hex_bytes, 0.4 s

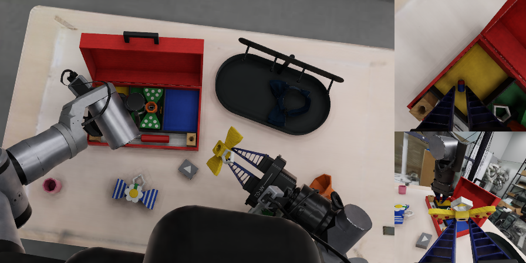R 72 1053 146, -82 -2 57, 54 -36 76, 22. L -225 1203 267, -23 94 25, 72 0 69, 20. Camera 1222, 0 98 18, 100 0 0

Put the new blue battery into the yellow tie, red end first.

800800800800800800FFF7F380182A800800800D01
